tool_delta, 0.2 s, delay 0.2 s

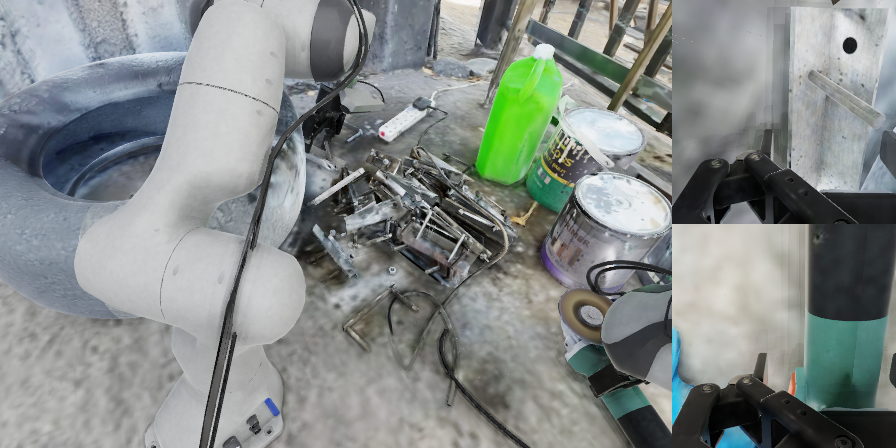R 455 685 283, -2 100 9, -97 0 -23, 88. L -53 687 906, -32 91 -28, -57 -42 -71, 77. Camera 717, 0 73 68, 100 0 0

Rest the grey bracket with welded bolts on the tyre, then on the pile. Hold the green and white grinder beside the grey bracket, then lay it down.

R497502501500500500500 L499499504503499501501
